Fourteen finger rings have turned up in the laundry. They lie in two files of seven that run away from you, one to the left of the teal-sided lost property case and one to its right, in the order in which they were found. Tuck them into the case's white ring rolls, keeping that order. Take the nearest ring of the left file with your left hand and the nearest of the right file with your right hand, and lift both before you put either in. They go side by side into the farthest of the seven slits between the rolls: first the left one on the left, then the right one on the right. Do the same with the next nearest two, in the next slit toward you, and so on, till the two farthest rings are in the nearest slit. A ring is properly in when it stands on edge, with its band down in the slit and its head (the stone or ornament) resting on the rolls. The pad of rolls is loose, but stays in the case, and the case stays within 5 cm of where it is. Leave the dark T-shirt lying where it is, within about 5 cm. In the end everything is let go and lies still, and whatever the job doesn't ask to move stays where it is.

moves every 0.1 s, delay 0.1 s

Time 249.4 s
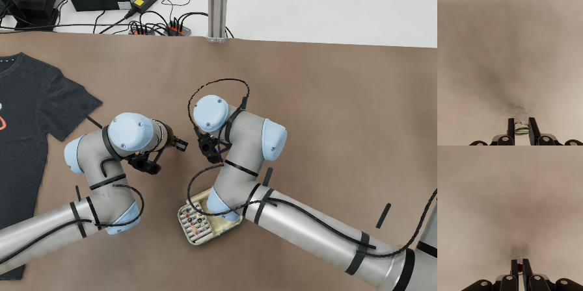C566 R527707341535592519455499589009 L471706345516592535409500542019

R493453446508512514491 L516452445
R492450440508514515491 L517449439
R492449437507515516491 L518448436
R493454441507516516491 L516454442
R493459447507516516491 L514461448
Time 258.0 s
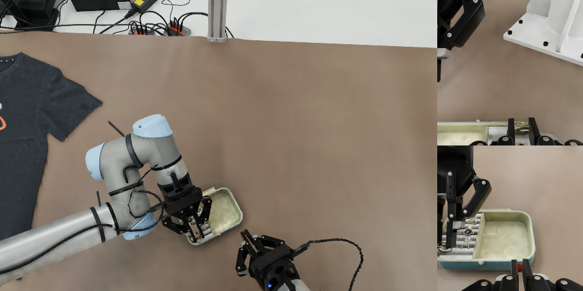C566 R519694275463560571589500546009 L492700273534566432411499455018

L500503500
L500503500
L500503500
L500503500
L500503500
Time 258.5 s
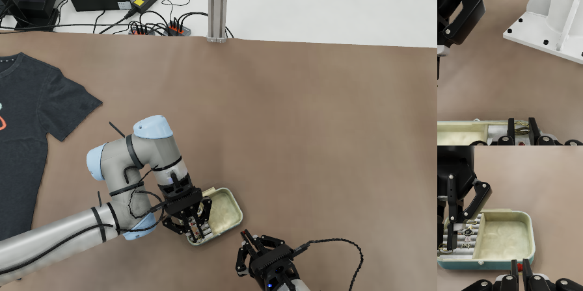C566 R519694275463560571589500546009 L492701273534565432411500455018

L500504500
L500503500
L500502500
hold
hold
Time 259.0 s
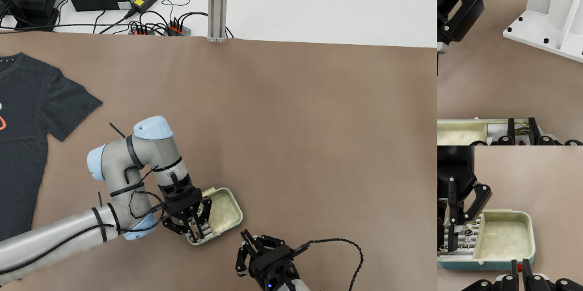C566 R519694275463560571589500546009 L492702273534565432411500455018

hold
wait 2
R495496500 L501500500500500500514
R491493500 L501500500500500500506
R487490500 L500500500500500500506
R484489501 L500500500500500500506
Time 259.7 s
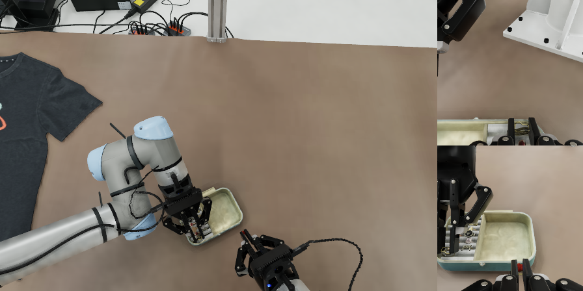C566 R518693275463560571589500546009 L492702273534565432411500455018

R481489501 L500500500500500500506
R483491500 L500500500500500500494
R482494501 L500495500
R481497501 L500490500
R482500501 L496486500500500500508
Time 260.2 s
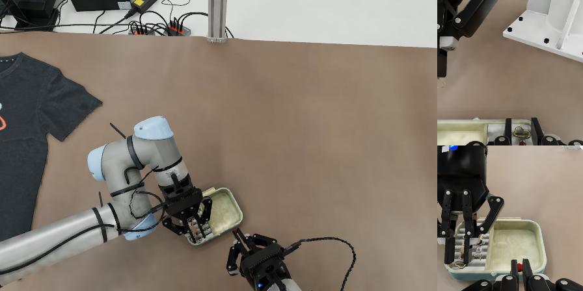C566 R513690275463560571589500546009 L492702273534565432411500455024

R483503501 L491483500500500500508
R485505501 L487482500500500500508
R489505501 L488484500501500500508
R491505501 L486485500500500500505
R492505500 L484485500
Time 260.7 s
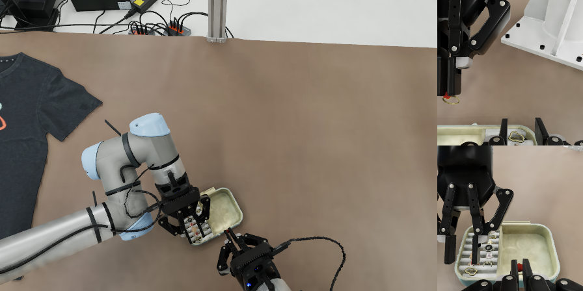C566 R508690275463560571589500546009 L490697273534566432410500456032

R492506500 L482485499
R492506500 L481484499
R492506501 L481485499
R492506501 L481485499
R492506501 L480485499
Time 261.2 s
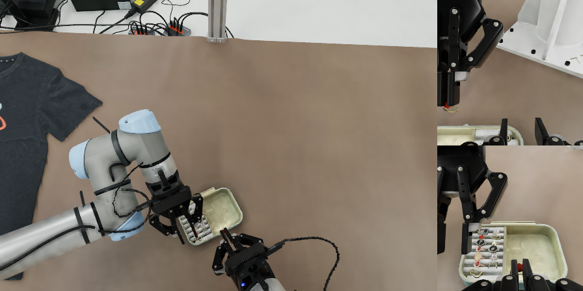C566 R505692275463560571589500546009 L485692272533565432410500456032

R492506501 L480485499
R492506501 L479484499
R493506500 L480485499
R493506500 L480485499
R493506500 L480485499
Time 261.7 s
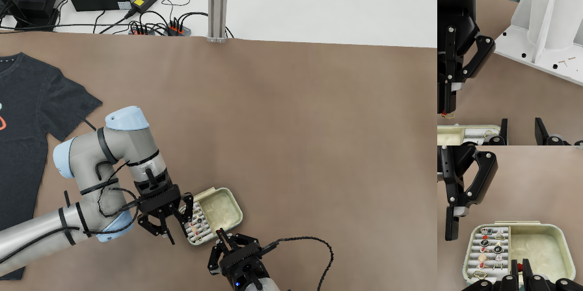C566 R503693276463560571589500546009 L480688271533565432410500456032

R492506501 L480485499
R492506501 L480484499
R492506501 L481485499
R492506501 L481485499
R493506501 L481486499
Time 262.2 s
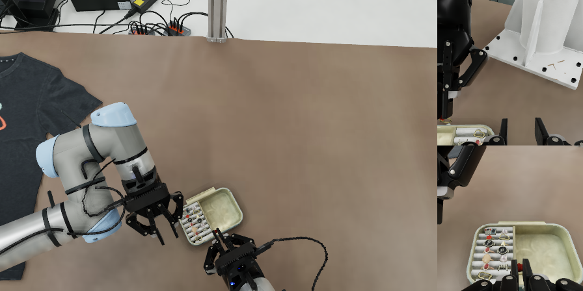C566 R501694276463560571589500546009 L474683271533565432410500456032

R493505501 L482486499
R493505501 L483487499
R494505500 L484488499
R494505500 L485489500
R495504500 L488491500
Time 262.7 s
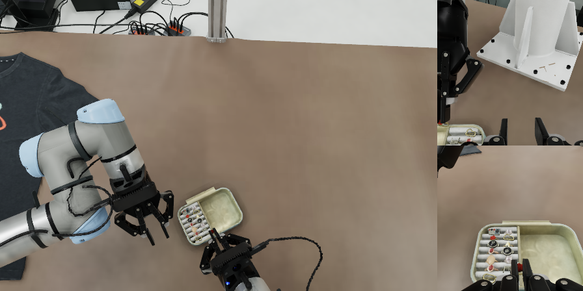C566 R499696276463560571589500546009 L469680270533565432410500456032

R496504500 L489492500
R496504500 L490492500
R497503500 L490493500
R497503500 L490493500
R497503500 L491494500
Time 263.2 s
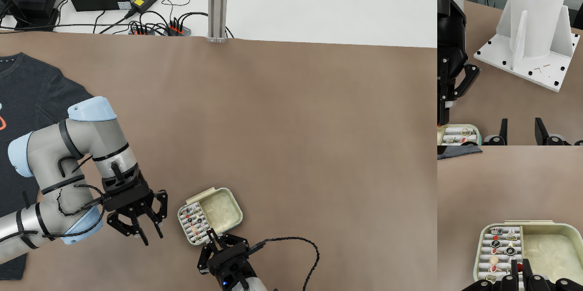C566 R497696276463560571589500546009 L467677270533565432410500456032

R497503500 L492494500
R497503501 L493495500
R498503501 L493495500
R498503501 L494496500
R498503501 L494496501
